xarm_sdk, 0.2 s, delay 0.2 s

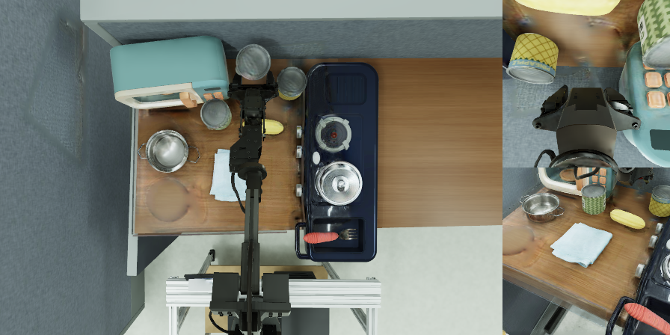R 519 -8 81, 75 -4 -66, 3 100 -3, 51. Camera 348 -10 748, -2 2 -100, -2 -100 -2
arm.set_servo_cartesian([519.3, -7.9, 81.3, -177.1, 48.6, -179.5])
arm.set_gripper_position(850)

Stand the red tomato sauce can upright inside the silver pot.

arm.set_servo_cartesian([528.2, -8.8, 73.5, -174.5, 61.9, -177.5])
arm.set_gripper_position(844)
